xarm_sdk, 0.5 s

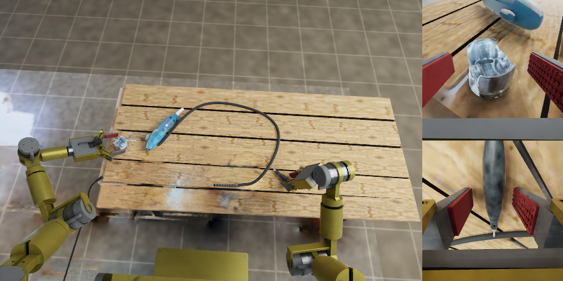R 483 -350 21, 23 25 -94, -74 67 0, 47. L 610 368 25, 44 -77 -45, -87 -50 0, 80. Camera 62 -40 1196, 45 1 -90, 5 -100 1
right.set_servo_cartesian([483.0, -349.6, 21.4, 179.9, 19.9, -132.0])
right.set_gripper_position(480)
left.set_servo_cartesian([610.0, 367.6, 24.7, -179.8, -63.1, -60.3])
left.set_gripper_position(822)

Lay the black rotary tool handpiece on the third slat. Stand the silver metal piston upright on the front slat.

right.set_servo_cartesian([482.3, -348.5, 19.9, 179.9, 20.2, -131.6])
right.set_gripper_position(230)
left.set_servo_cartesian([610.0, 367.7, 24.9, -179.8, -63.1, -60.3])
left.set_gripper_position(574)
